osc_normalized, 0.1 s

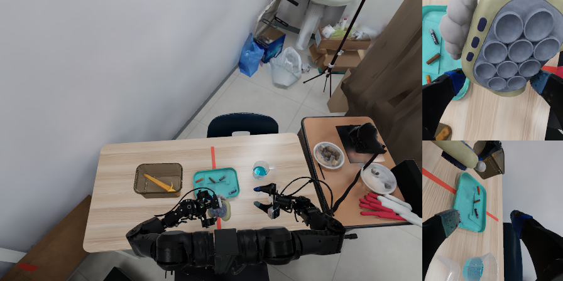R 240 -167 200, 33 91 -26, 55 4 84, 67. L 217 19 119, 21 -55 -81, -98 -17 -14, 83. Camera -109 45 1244, 53 -2 -85, -4 -100 0

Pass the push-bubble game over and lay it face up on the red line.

[0.000, 0.000, 0.000, 0.000, 0.000, 0.000, -0.45, -0.014, 0.006, -0.032, 0.088, 0.051, 0.051, 0.08]
